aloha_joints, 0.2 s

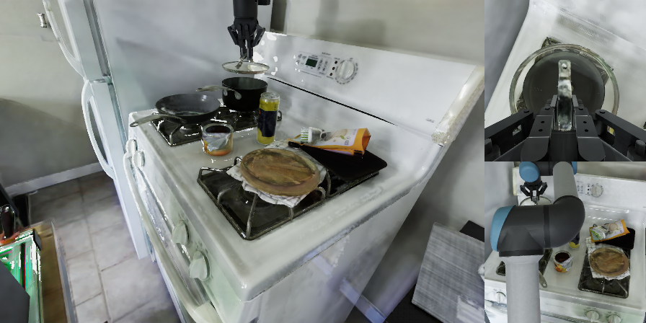R joints -163 -44 47 -101 -90 -8, 759 369 224, 14 5 -99, 42 -91 1, 15. Camera 256 -346 350, 49 68 -54, 83 -55 5
[-2.850, -0.769, 0.815, -1.765, -1.563, -0.139, 0.17]

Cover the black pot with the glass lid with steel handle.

[-2.850, -0.767, 0.841, -1.794, -1.564, -0.138, 0.00]
